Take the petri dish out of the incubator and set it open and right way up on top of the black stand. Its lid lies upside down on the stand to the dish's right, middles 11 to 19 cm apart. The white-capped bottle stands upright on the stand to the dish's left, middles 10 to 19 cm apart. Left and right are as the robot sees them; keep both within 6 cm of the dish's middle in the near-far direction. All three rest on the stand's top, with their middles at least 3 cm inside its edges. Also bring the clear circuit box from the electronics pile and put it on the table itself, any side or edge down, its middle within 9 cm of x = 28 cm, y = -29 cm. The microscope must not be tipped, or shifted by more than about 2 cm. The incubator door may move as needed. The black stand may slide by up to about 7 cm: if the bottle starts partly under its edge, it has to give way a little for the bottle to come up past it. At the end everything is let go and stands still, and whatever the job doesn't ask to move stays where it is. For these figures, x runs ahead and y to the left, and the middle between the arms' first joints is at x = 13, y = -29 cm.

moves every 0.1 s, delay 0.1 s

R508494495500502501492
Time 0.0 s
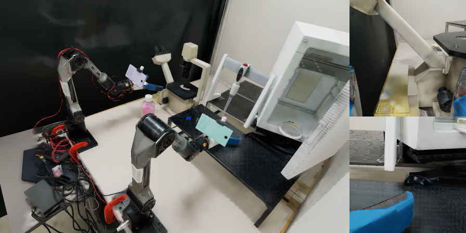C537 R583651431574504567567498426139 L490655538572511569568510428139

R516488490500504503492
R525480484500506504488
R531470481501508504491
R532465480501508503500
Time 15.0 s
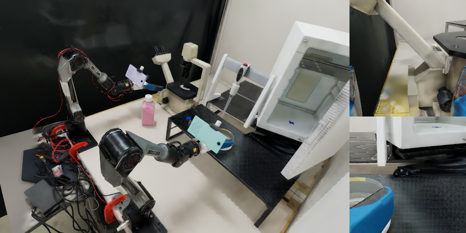C537 R573645414578506562562501422086 L490655538572511569568510428139

hold
hold
R503497493497502497490
R506495487493503495490
R512491476488506493490
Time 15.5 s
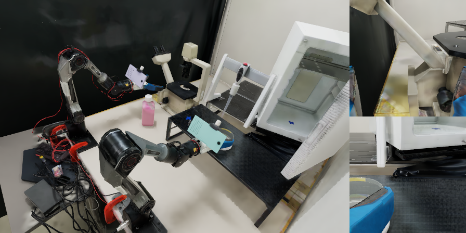C537 R573644413578506562562499422086 L490655538572511569568510428139

R516489468484507491490
R518488463482508490490
R518489463480508489490
R517491465479507489490
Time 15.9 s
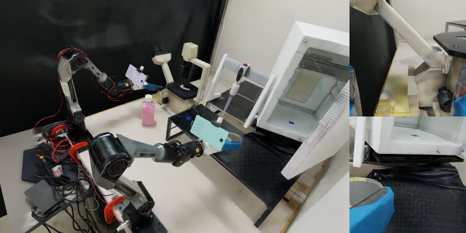C537 R578640403584507554555480419086 L490655538572511569568510428139

R516493467477507489490
R515495468477506490490
R514495469476506490490
R515496469477506491490
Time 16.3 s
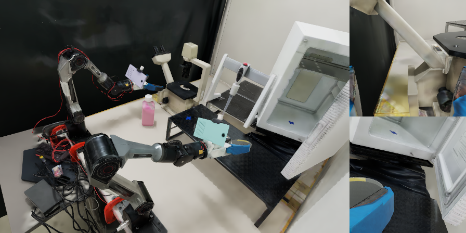C537 R583637393588509547545455423086 L490655538572511569568510428139

R514497470477505491490
R513497472479505492490
R512497474480504492490
R508497484463500485490
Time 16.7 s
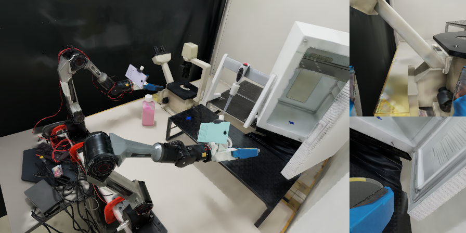C537 R588637383591511539536434434086 L490655538572511569568510428139

R504499491448497478490
R502500497434494473490
R501502499431494471490
R501505499430494472490
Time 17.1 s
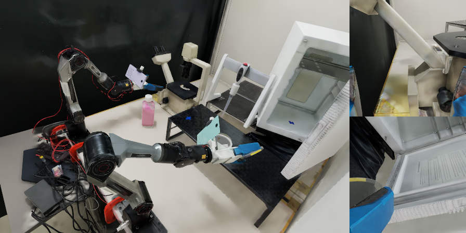C537 R590635379592510538518404480086 L490655538572511569568510428139

R501506499430494472490
R501506499430494473490
R501505501430494472490
R501513502443494479490
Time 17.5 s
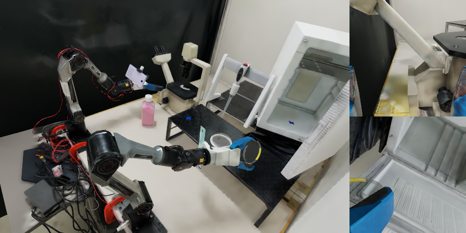C537 R590635378592511538488416553086 L490655538572511569568510428139

R501521503457496485490
R501526503469497491490
R501528502472497493490
R500527502473497493490
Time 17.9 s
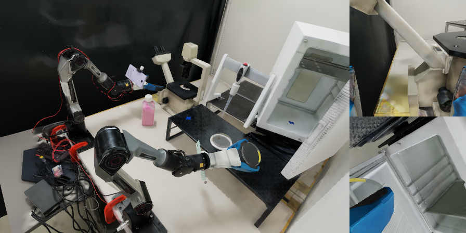C537 R591639378592514537474452584086 L490655538572511569568510428139

R500528502473497493490
R500527502474497493490
R500525502476497494490
R499518502483498495490
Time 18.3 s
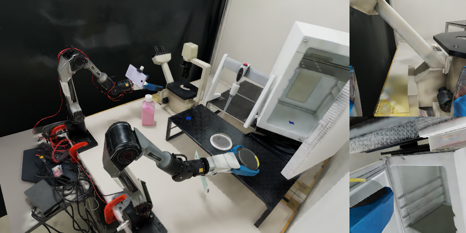C537 R591646378592517535468478592086 L490655538572511569568510428139

R499516502487498496490
R498515502489498497490
R498513501492499499490
R498513501494499499490
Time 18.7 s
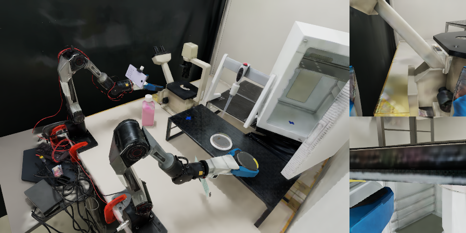C537 R592649378592518535466493594086 L490655538572511569568510428139

R498514501496499500490
R498515501
R497513501
R497512501
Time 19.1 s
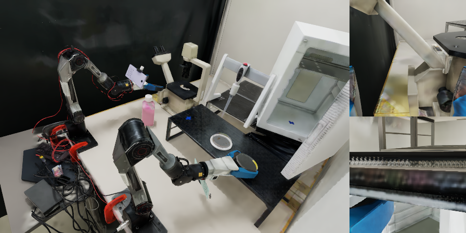C537 R592652378592519534466496594086 L490655538572511569568510428139

R497510501
R497510501
R497509502499499500520
R497508502499499500520
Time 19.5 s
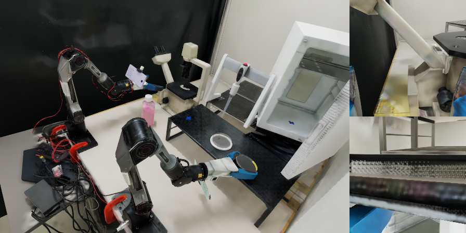C537 R592653378592518534466496594088 L490655538572511569568510428139

R497507502499499501515
R497507502
R497507502
R497507501
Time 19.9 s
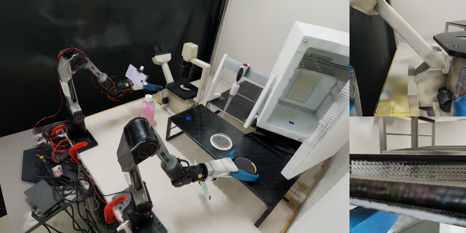C537 R592653378592518534466496594105 L490655538572511569568510428139

R498506501
R499503501
R499502501
R499502501
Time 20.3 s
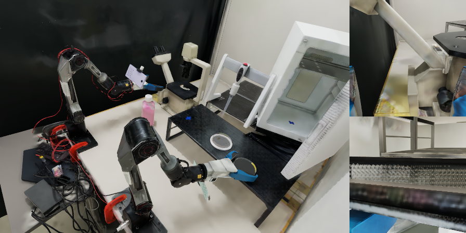C537 R591654378592519534466497594105 L490655538572511569568510428139

hold
hold
R494490498
R489478495
R477473500502498504491
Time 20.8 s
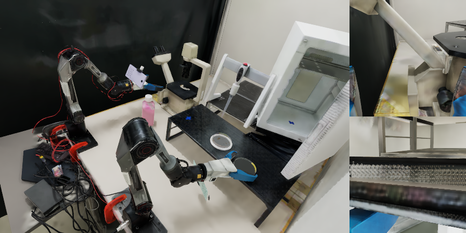C537 R590653378592519535465497594105 L490655538572511569568510428139

R469474505506496509491
R476481506506497508495
R477488509509496512500
R474489513511496515500
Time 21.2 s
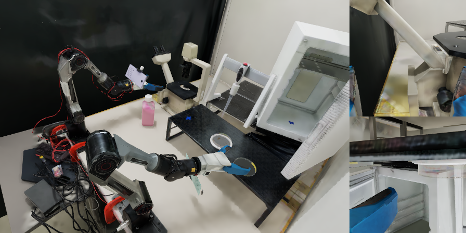C537 R582648380588526539462491592096 L490655538572511569568510428139

R469490516513495519491
R465494517513495521491
R464498515513498522495
R463499514513500522500
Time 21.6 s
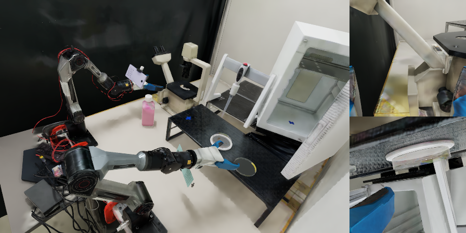C537 R572648385579539547461474588088 L490655538572511569568510428139

R463499514512502522492
R463500512511504522492
R463500509509506522500
R464500506509506521500
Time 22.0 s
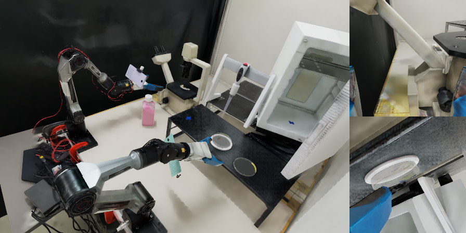C537 R558651391566553553470454583080 L490655538572511569568510428139

R464501505508506521493
R462502507508504521493
R474499504506504515500
R473499505505503515500
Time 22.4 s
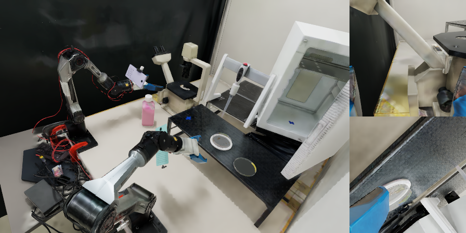C537 R546654395555563555485443581074 L490655538572511569568510428139

R468501507505503517500
R472501506504503515500
R469503506504504516493
R465505506503504517493
